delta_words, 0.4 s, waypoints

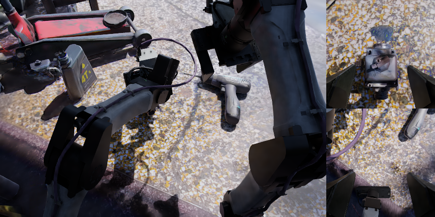R 141 429 468, -15 87 46, 95 -1 32, 87. L -58 643 605, -30 53 80, 94 2 34, 87. Camera 750, 0 77 63, 100 0 0

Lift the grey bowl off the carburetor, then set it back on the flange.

L tipnear 1 close 42
